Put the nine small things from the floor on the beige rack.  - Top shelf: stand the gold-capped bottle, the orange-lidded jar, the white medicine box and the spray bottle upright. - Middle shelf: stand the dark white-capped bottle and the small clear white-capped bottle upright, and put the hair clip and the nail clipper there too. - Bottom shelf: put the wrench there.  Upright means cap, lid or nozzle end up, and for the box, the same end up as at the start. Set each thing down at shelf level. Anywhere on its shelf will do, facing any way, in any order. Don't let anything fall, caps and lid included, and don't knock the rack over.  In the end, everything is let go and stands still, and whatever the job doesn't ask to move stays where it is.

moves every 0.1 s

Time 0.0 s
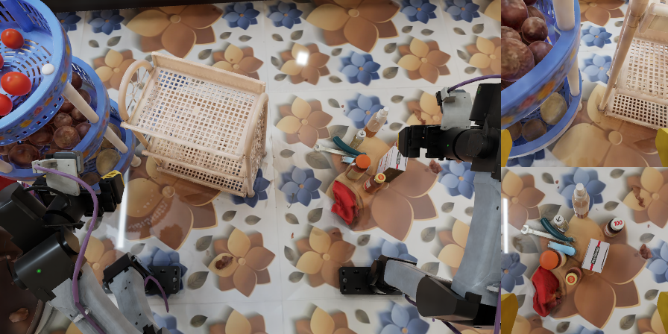C571 R592676326499588548600499503093 L417677308502556583600498498093

R499507495498500500500
R497514490496500500500
R495532483490501500500
R494542477486502499500
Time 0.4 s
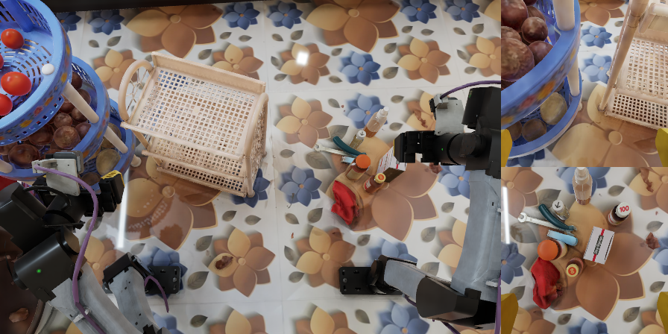C571 R591684323498592539600501503093 L417677308502556583600498498093

R492552472478503499475
R492557471471503499475
R493552473468504499486
R494550473465504499500
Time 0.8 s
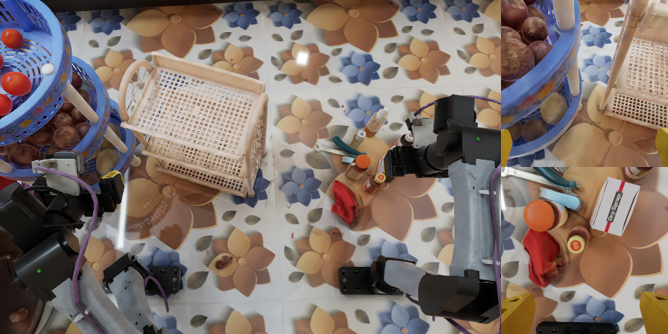C571 R588701318498599515600502502069 L417677308502556583600498498093

R494548465471504499500
R494548455477503498500
R493547443494503498500
R494544441512503497500
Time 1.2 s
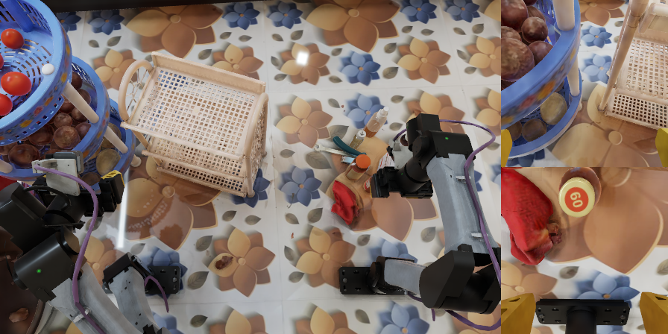C571 R585720303497600492600503499068 L417677308502556583600498498093

R495533450530503496500
R497525464539502496500
R498517488541502496500
R499512502540502497500
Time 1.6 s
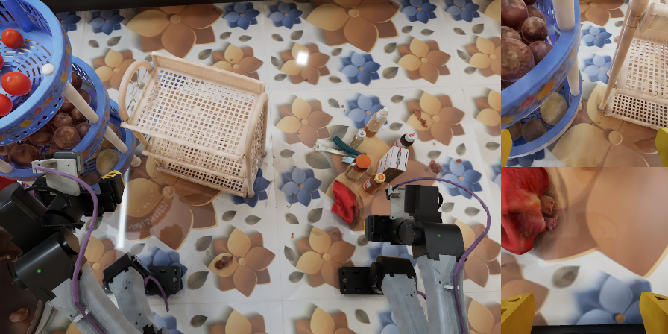C571 R583729288500595531600500499068 L417677308502556583600498498093

R499501523541502498500
R501493538543502499500
R501484550541502499500
R502477557540503499500
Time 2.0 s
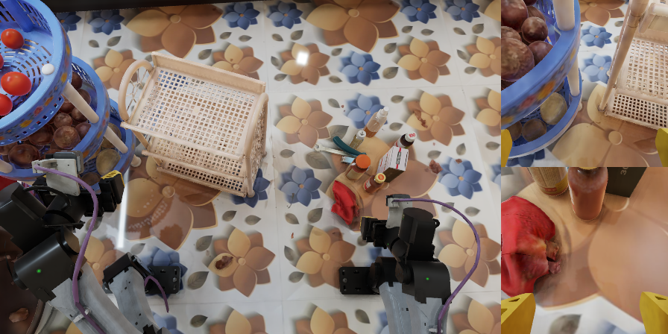C571 R583732296502577563600499499068 L417677308502556583600498498093

R502473554534502500500
R502470549530502500500
R503470539524502500500
R502473530520502501500
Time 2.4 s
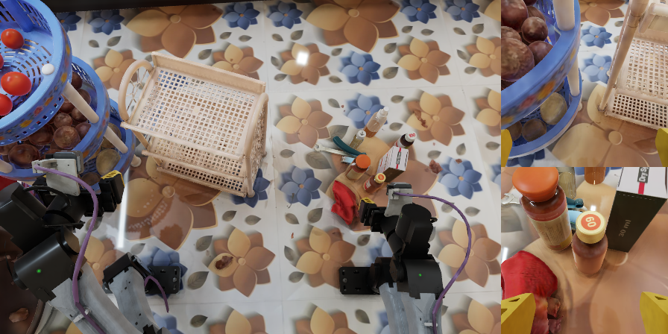C571 R583728307502561579600499499068 L417677308502556583600498498093

R502481520513502501500
R502486514510502501500
R502489510507502501500
R502491508506502501500
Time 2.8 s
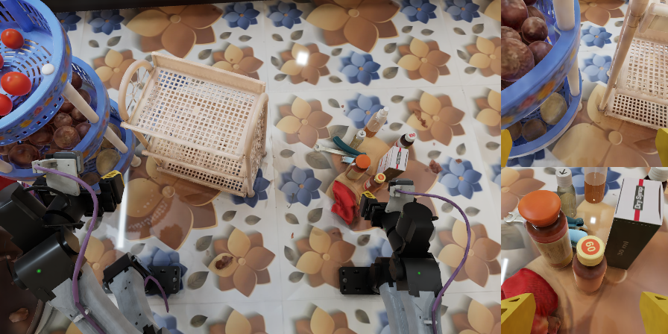C571 R583725310502557582600499499068 L417677308502556583600498498093

R501493506505502501500
R501494506504502501500
R502494505504502501500
R503494505504502500500
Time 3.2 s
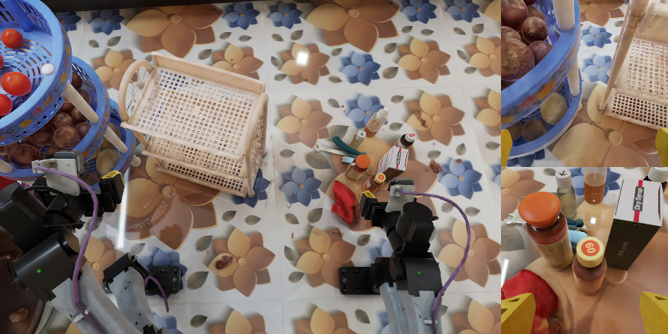C571 R583725310502556583600499498068 L417677308502556583600498498093

R502494505504502500500
R501494505504501500500
R502494505504502500500
R502494505504502500500
R502494505504502500500
R502494505504502501500
R502494505504502501500
R502494505504502501500
R501494505504501501500
R501494505504501501500
R501494505504501500500
R501495504503501500500
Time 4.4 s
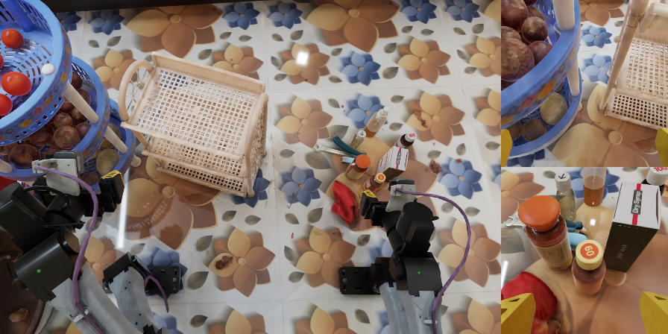C571 R583725311502556583600499498068 L417677308502556583600498498093

R501496504503501501500
R501496504503501501500
R501496504503501500500
R501496503503501500500
R501497503
R502499505503500500500
R503501507503498500500
R502506513503495500500
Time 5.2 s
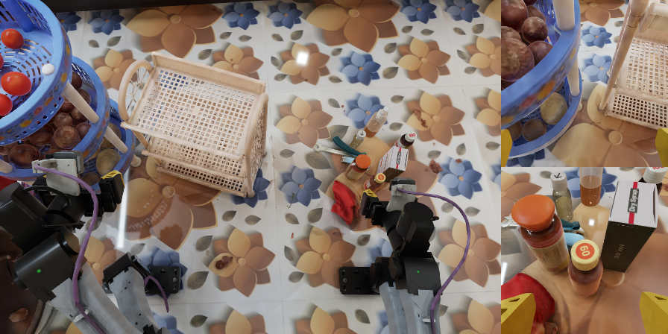C571 R584726311504556583600500496068 L417677308502556583600498498093

R500510518503491500500
R496511520504488499500
R494507522506487499500
R493500523509488499500
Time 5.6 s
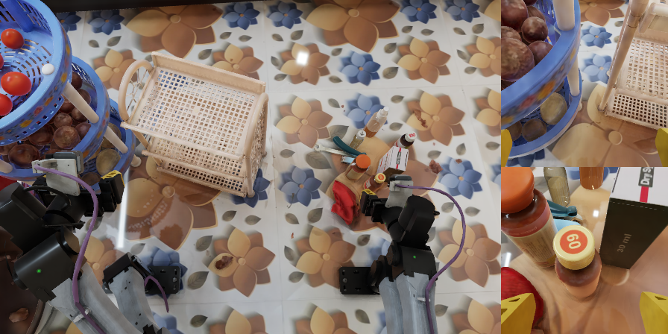C571 R585734315499560580600501501068 L417677308502556583600498498093

R494497523510490498500
R495494521510492498500
R496493519510494498500
R495492517510494498500
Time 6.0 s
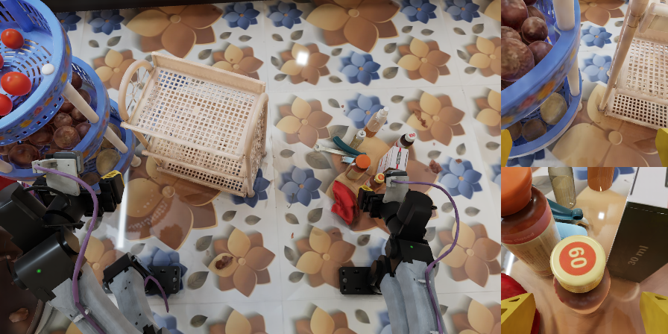C571 R585737319495559581600501505068 L417677308502556583600498498093

R492493515509493498500
R494494514508494498500
R496495514507496497500
R496494512506497498500
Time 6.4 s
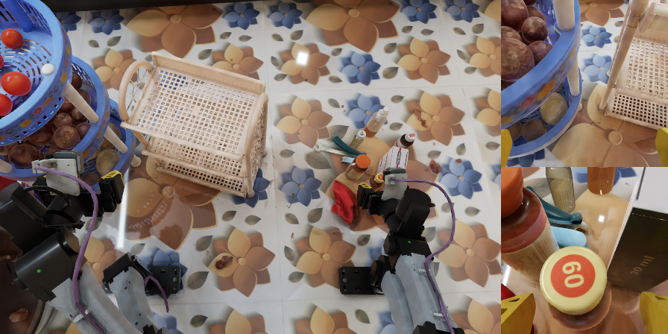C571 R585739321495558581600501506068 L417677308502556583600498498093

R496493510506497499500
R498492508506498499500
R498492507506499499500
R498493505505499500500
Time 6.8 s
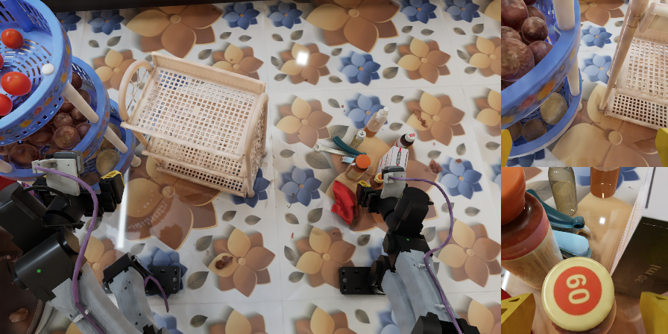C571 R584739322494557582600501507068 L417677308502556583600498498093

R498494504504499500500
R498495503503499500500
R498495503503499500500
R498495503503499500500
R498496503503499500500
R498495503503499500500
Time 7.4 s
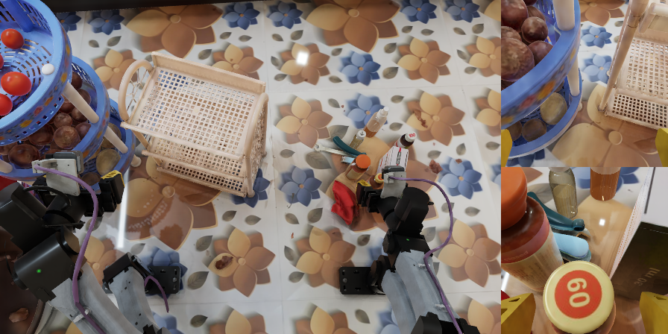C571 R585739323494556583600500507068 L417677308502556583600498498093

R498495503503499500500
R498495503503499500500
R498496502
R498496503
R498496502
R498496502
R498496503503499500500
R498497502
R498496502
R498496502
R498497502
R498497502
R498496502
R498496502
R498496502
R498497502
R496493510503499500500
R494489517504499500500
R493487521505499500500
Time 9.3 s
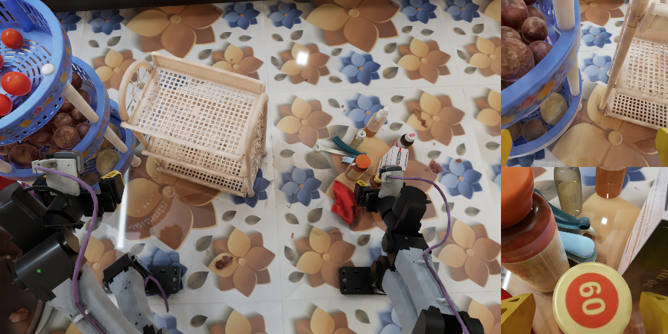C571 R583741323492558581600501509068 L417677308502556583600498498093

R496482523507500499500
R500476523509501499500
R501474520510501499500
R501481514508501499500
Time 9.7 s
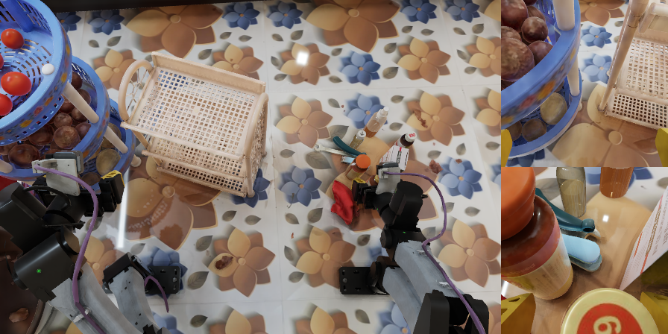C571 R582741325492558581600501509068 L417677308502556583600498498093

R500488508506501499500
R500488508505501499500
R500488508505501500500
R500489508505501500500
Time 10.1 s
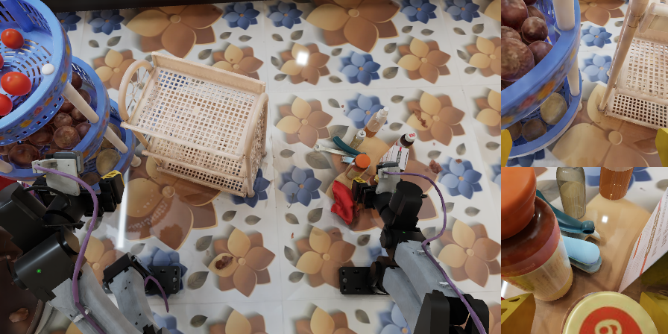C571 R582741326492558581600501509068 L417677308502556583600498498093

R500489508505500500500
R500489508505500500500
R500489507505500500500
R500488507505500500500
R500488507505500500500
R500488507505500500500
R500488507505500500500
R500488507505500500500
R500489507505500500500
R500489507505500500500
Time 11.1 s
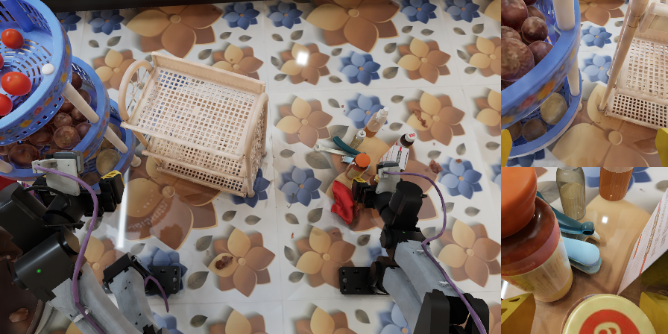C571 R582740326492557582600501509068 L417677308502556583600498498093

R500490507505500500500
R500491506504500500500
R500492505503500500500
R500493504
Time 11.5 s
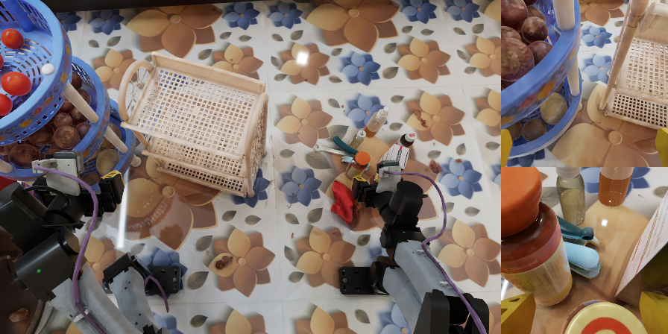C571 R582739326492556583600500509068 L417677308502556583600498498093

R500494504
R500494504
R500494504
R500494504
R500494504
R500494504
R500494504
R500494503
R500495503
R500497502
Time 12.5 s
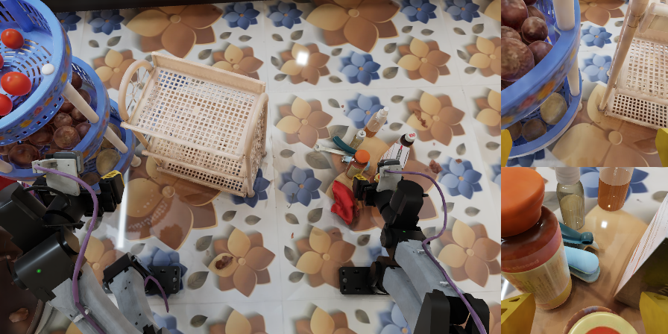C571 R582738327493555583600500509068 L417677308502556583600498498093

R500498501
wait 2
R501499496
R503500492500499499500
R504501489
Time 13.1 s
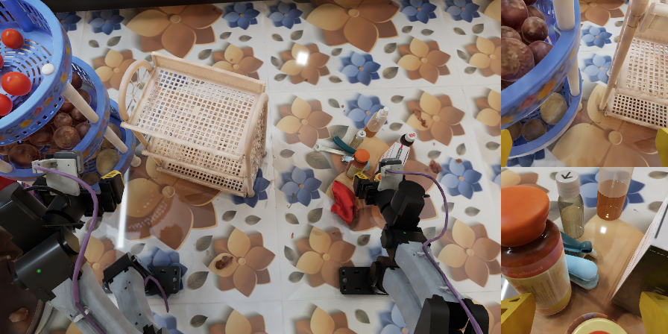C571 R583735328493551586600499508068 L417677308502556583600498498093

R504508484496499500500
R502517480493498500500
R500522478491497500500
R498525480490497500500
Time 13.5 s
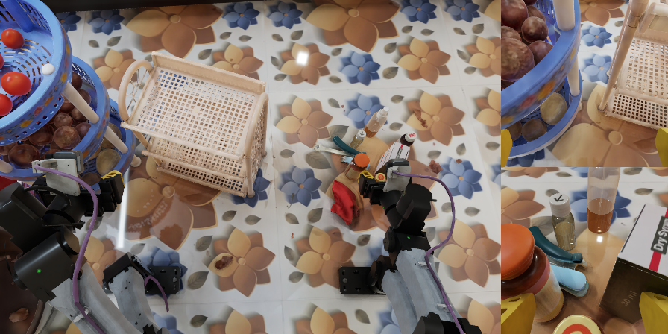C571 R585731327495546589600499506068 L417677308502556583600498498093

R496528481489496500500
R494529484489497501500
R494528486490498501500
R495527486490498501500
R496527486490498501500
R496527486490498501500
R496527486490498501500
R496527486490498501500
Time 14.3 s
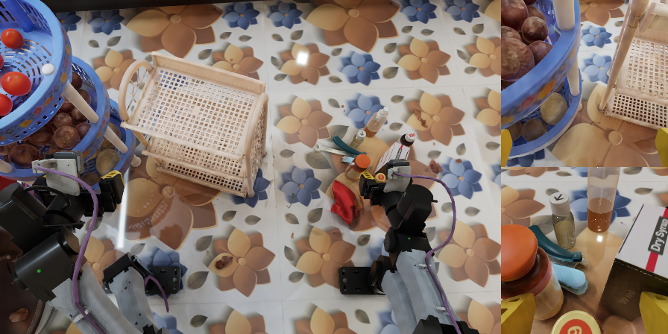C571 R585731327495547588600499506068 L417677308502556583600498498093

R496527486490498501500
R496524487491498501500
R496521488492498500500
R496521488492498500500
R496521488492498500500
R496522488491498501500
R496523488491498501500
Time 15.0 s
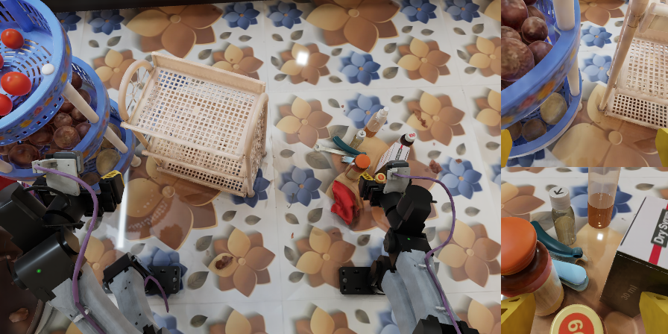C571 R585732326495548588600499506068 L417677308502556583600498498093

R496522488492498500500
R497521489492498500500
R497521489492498500500
R497521489492498500500
R496519489493498500500
R497519490493498500500
R497519489493498500500
R497520489492498500500
R496519489493498500500
R496520489492498500500
R497520489492498500500
R497521489492498500500
R497521489492498500500
R497520489492498500500
R496519490493498500500
R496519490493498500500
R497520489493498500500
R497519490493498500500
R497519490493498500500
R496519490493498500500
R497518490493498500500
R497517490493498500500
R497518490493498500500
R497518490493498500500
R497519490493498500500
R497518490493498500500
R497518490493498500500
R496518490493498500500
R496519490493498500500
R497519490493498500500
R497518490493498500500
R497518490493498500500
R497518490493498500500
R497518490493498500500
R497518490493498500500
R497518490493498500500
R497519490493498500500
R497518490493498500500
R496522488492498500500
R495526485490497500500
R494530483489497501500
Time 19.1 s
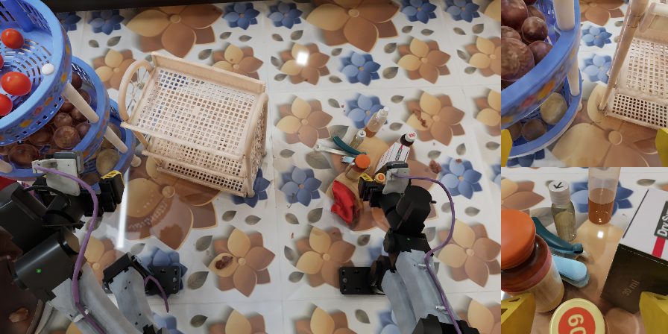C571 R585734326495549587600499506068 L417677308502556583600498498093

R494531481488497501500
R494529483489497500500
R494525485490497500500
R496515491494498500500
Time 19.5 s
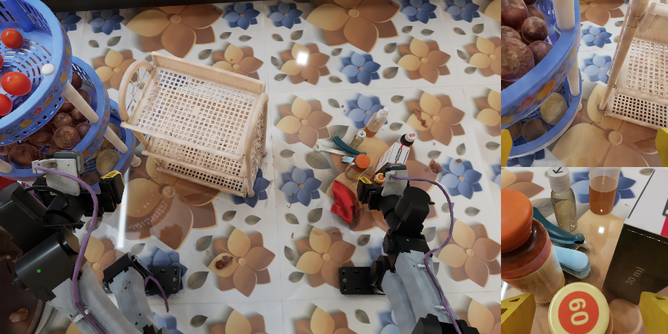C571 R584736324494551586600500507068 L417677308502556583600498498093

R498506496497498500500
R498507496497498500500
R498508496496498500500
R497508496497498500500
R497508496497498500500
R497507496497498500500
R498507496497498500500
R498507496497498500500
R497508496497498500500
R497508496497498500500
R497508496497498500500
R498507496497498500500
R498507496497498500500
R498507496497498500500
R497508496497498500500
R496508496497498500500
R497507496497498500500
R498506496497498500500
R498507496497498500500
R497507496497498500500
R497507496497498499500
R497507496497498499500
R499507496497499499500
R498507496497499500500
R498507496497499499500
R499508496497499499500
R499508496497499500495
R499508496497499500495
R498507496497499499490
R498506496497498499490
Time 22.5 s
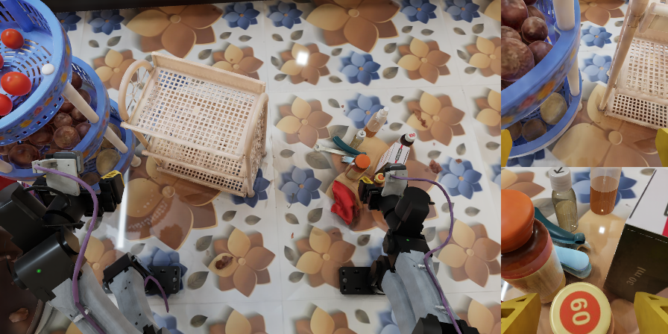C571 R584736324494551586600500507058 L417677308502556583600498498093

R499507496497499499490
R498508496497499500490
R498508496497499500490
R498507496497499499490
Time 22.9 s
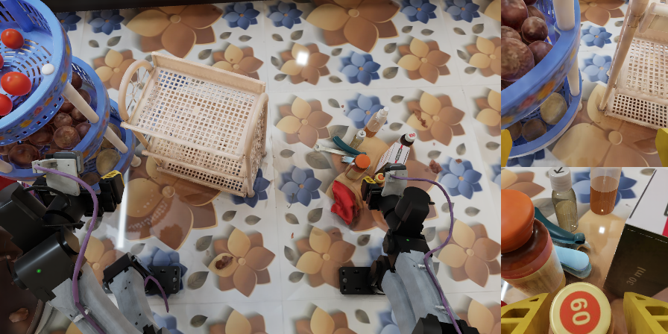C571 R584736324494551586600500507044 L417677308502556583600498498093

R499507496497499499490
R499507496497499500490
R499508496497499500490
R498507496497499499490
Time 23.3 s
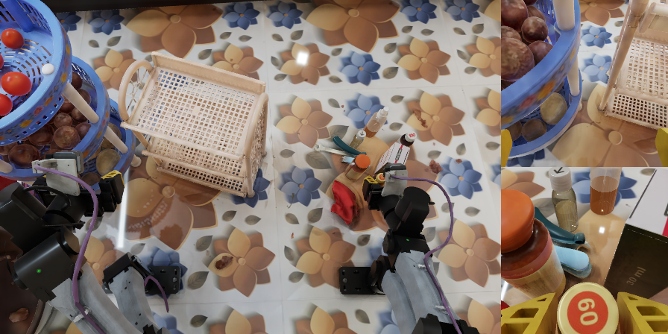C571 R584736324494551586600500507037 L417677308502556583600498498093

R498507496497498499495
R499507496497499500495
R499496498499499499495
R499484501501499499505
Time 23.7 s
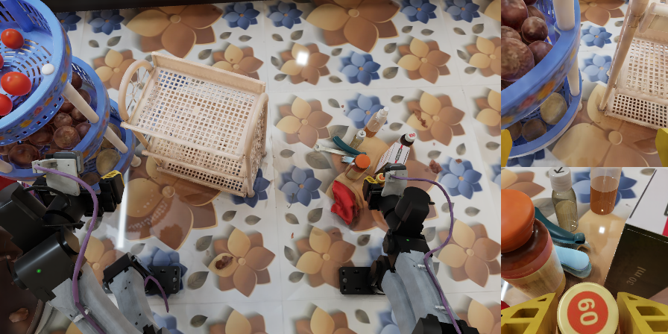C571 R584736324494552585600500507036 L417677308502556583600498498093

R498469498500498499500
R497455497
R491443487496495501500
R485443475489492502500
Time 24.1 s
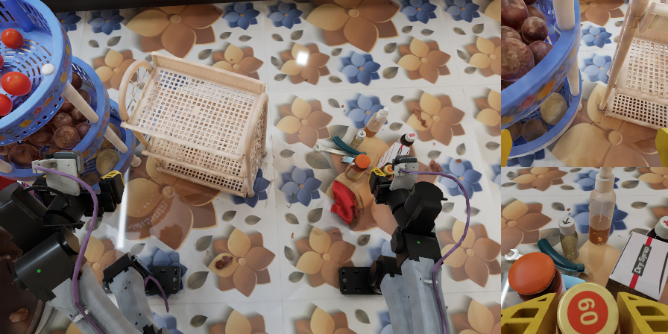C571 R584717325494547588600499508036 L417677308502556583600498498093

R476449461481489505500
R470457451476487507500
R463464441472484508500
R459466435470483508500
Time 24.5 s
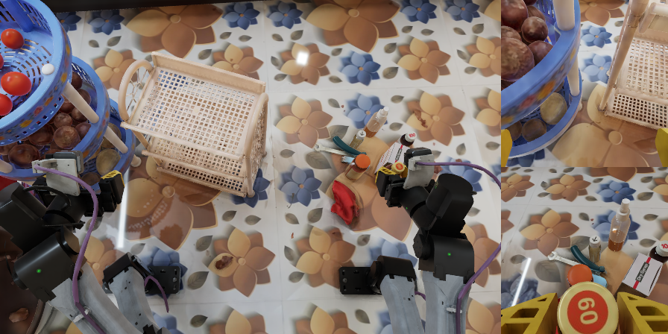C571 R577693315482555582598505518036 L417677308502556583600498498093

R453465436471483508500
R451468440472486509500
R451471450474492510500
R458472461477500510500
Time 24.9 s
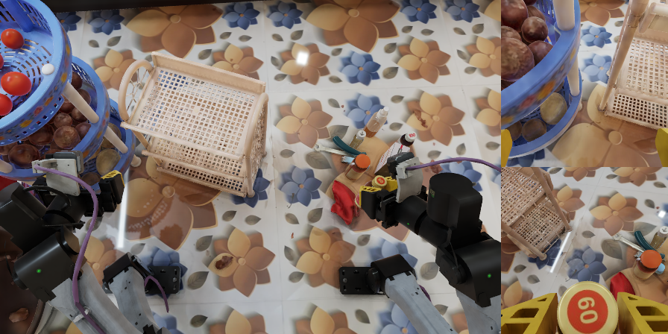C571 R556675299455564562588520543036 L417677308502556583600498498093

R458470478481508511500
R456467492484514513500
R452465507488519517500
R448463518491521521500
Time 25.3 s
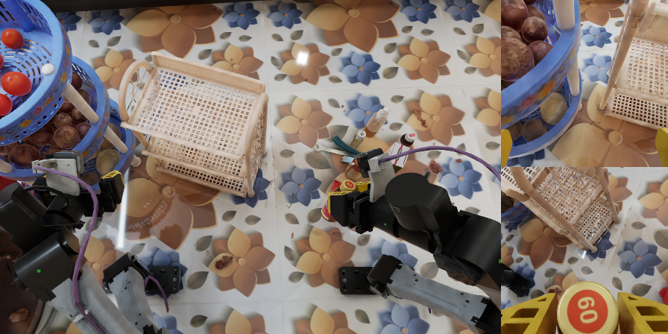C571 R536664294445567550583538540036 L417677308502556583600498498093

R444461527495520523500
R437454532499516526500
R433450538504512525500
R431450542508508523500
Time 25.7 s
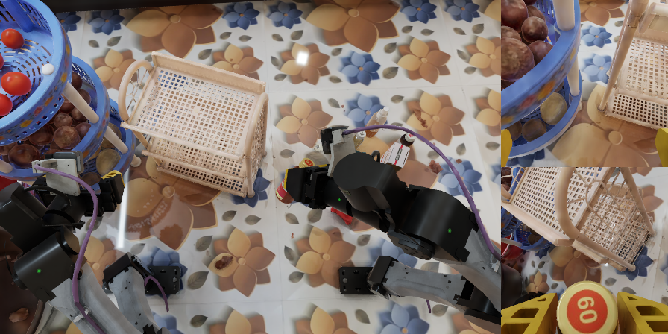C571 R515655303440560553579554529036 L417677308502556583600498498093

R433451548515504515500
R434454553521502509500
R440461562530499496500
R447468569537498484500
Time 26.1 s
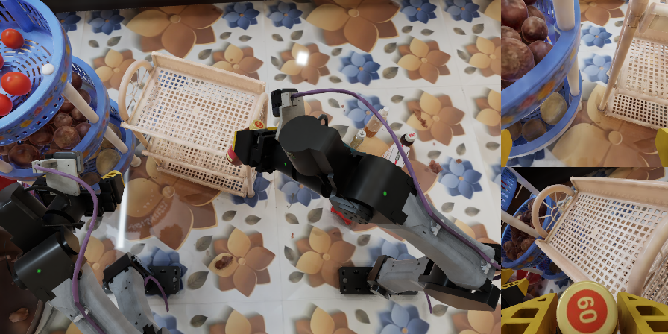C571 R493646318436548561576552539036 L417677308502556583600498498093

R454479574539498476500
R460488578540499471500
R469502572533500473500
R475511564528501476500
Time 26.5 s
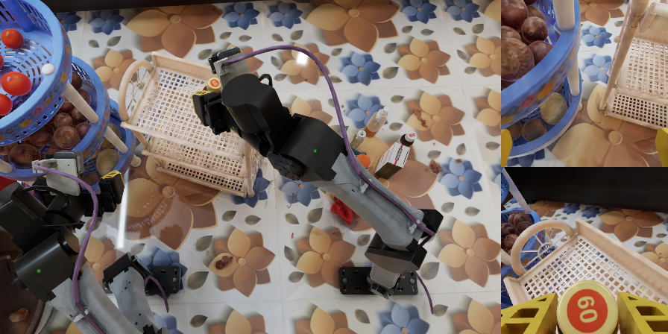C571 R477647339443542571582518554036 L417677308502556583600498498093

R483515549520502483500
R488513540515502489500
R493504529512502495500
R496499524510503499500
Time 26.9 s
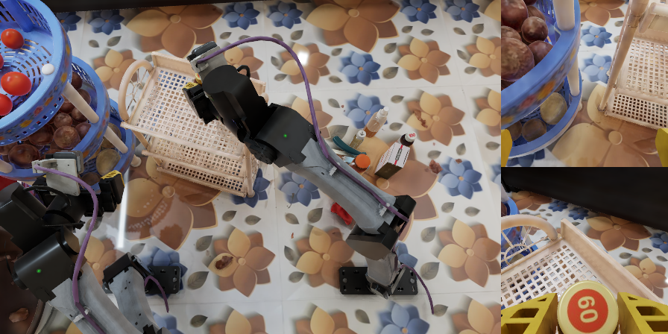C571 R472654348447541574582502557036 L417677308502556583600498498093

R499497518508503500500
R500501515505504499500
R501504513504504498500
R502504513503504498500
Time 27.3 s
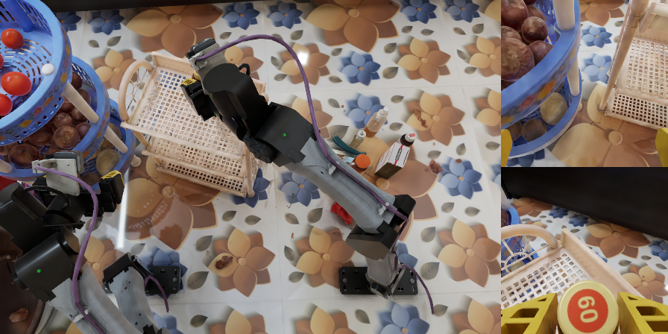C571 R471653349446538575582502558036 L417677308502556583600498498093

R502504513503504499500
R502504512503504499500
R502504512503504499500
R502505512503504498500
R502506512502504498500
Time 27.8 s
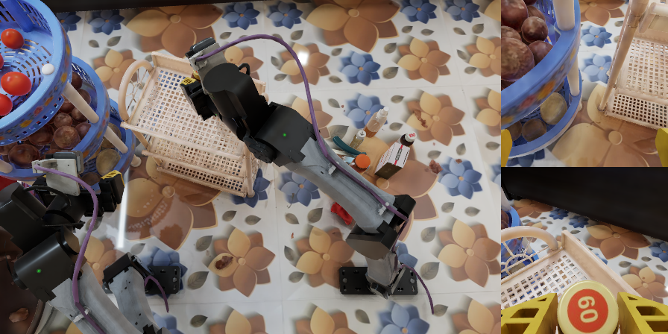C571 R471652349446537576582502558036 L417677308502556583600498498093

R503506512502504498500
R503506512502504498500
R502506512502504498500
R503506512502504498500
R503506512502504498500
R503506512502504498500
R503506512502504498500
R503506512502504498500
R502505511502504498500
R500505508502503498500
R499503504
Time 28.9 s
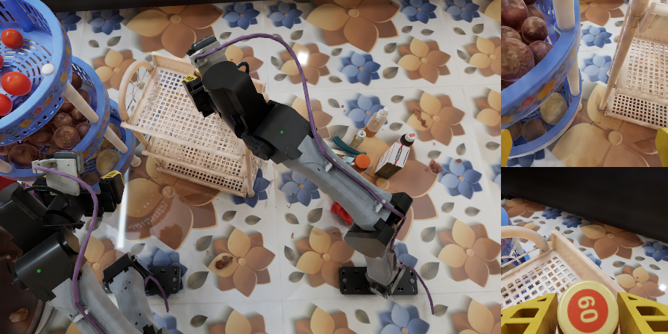C571 R472654352449538578584499555036 L417677308502556583600498498093

hold
R500498500
R499498500
hold
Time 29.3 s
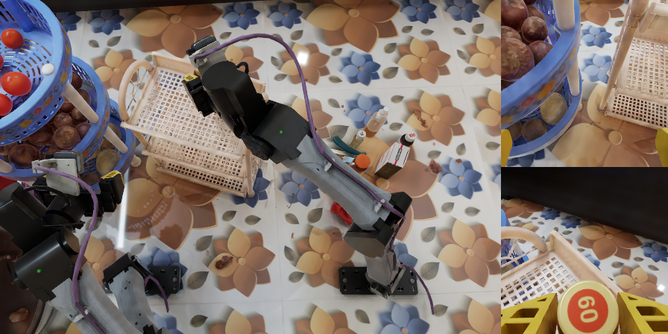C571 R472654352450537578584499555036 L417677308502556583600498498093

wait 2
R501497498501500501500
R503495497501500502500
R504494496
R505492495
